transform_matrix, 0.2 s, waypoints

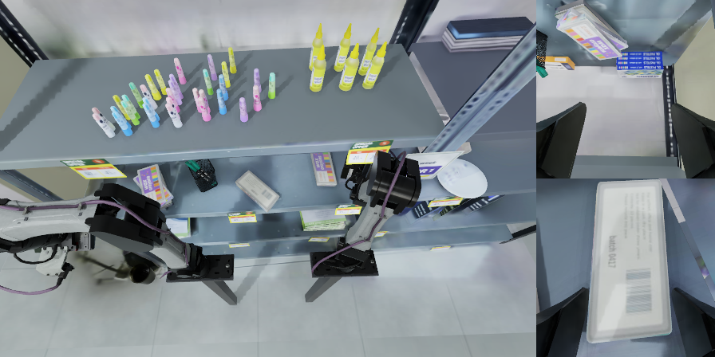R 359 -353 19, 88 -22 -43, -25 -97 -1, 86. L 102 515 228, 46 1 -89, -2 100 0, 87. Camera -199 15 880, 52 -1 -85, -3 -100 -1
right matrix: 0.412 -0.247 0.877 0.359 -0.114 -0.969 -0.219 -0.353 0.904 -0.010 -0.427 0.019; gripper: 0.086
left matrix: -0.888 -0.018 0.460 0.102 -0.017 1.000 0.007 0.515 -0.460 -0.001 -0.888 0.228; gripper: 0.087

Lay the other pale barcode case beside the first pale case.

right matrix: 0.378 -0.251 0.891 0.364 -0.098 -0.968 -0.231 -0.354 0.921 0.000 -0.390 0.027; gripper: 0.087
left matrix: -0.887 -0.018 0.461 0.102 -0.017 1.000 0.007 0.514 -0.461 -0.001 -0.887 0.228
